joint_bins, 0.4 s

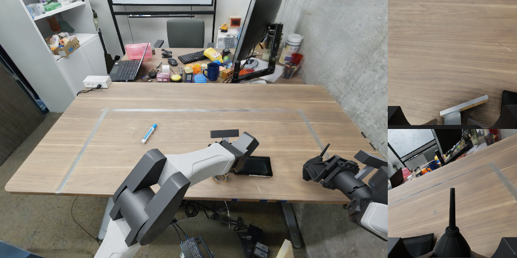R joints -38 94 33 37 -45 9, 366 -378 90, 95 15 -28, 2 -91 -42, 40. L joints -46 134 103 -32 -35 -44, 412 -73 18, 66 13 -74, 14 -99 -6, 45. Camera 27 13 633, 69 2 -72, 2 -100 0

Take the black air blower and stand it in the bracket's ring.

147 137 124 148 119 127 51 124 111 135 107 127 125 157
